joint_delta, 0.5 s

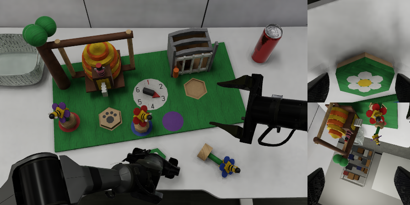R joints -5 73 -49 65 66 57, 272 -152 277, 34 80 -49, -92 19 -33, 82. L joints -67 115 -56 49 30 86, 209 -9 18, 42 -9 -91, 26 97 2, 75. Camera -1 -8 889, 41 1 -91, 2 -100 0

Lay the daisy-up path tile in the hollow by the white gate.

R672570523413386110501 L495353542414570500501
